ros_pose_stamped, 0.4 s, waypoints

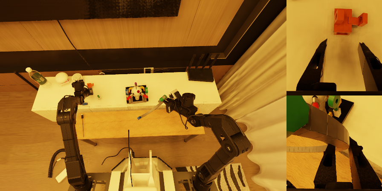R 392 -150 202, 65 56 -51, 57 -81 -16, 17. L 564 405 44, 71 9 -70, 13 -99 0, 42. Camera 34 -14 982, 45 0 -89, -1 -100 0
right_pose: {position: {x: 0.3923, y: -0.1501, z: 0.2018}, orientation: {x: -0.841, y: -0.226, z: -0.444, w: 0.214}}
right_gripper: {position: 0.0166}
left_pose: {position: {x: 0.5641, y: 0.4050, z: 0.0436}, orientation: {x: -0.921, y: -0.061, z: -0.385, w: 0.025}}
left_gripper: {position: 0.0422}

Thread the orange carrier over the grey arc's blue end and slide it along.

right_pose: {position: {x: 0.3948, y: -0.1141, z: 0.2298}, orientation: {x: -0.800, y: -0.214, z: -0.498, w: 0.255}}
right_gripper: {position: 0.0000}
left_pose: {position: {x: 0.5646, y: 0.4049, z: 0.0426}, orientation: {x: -0.920, y: -0.062, z: -0.386, w: 0.025}}
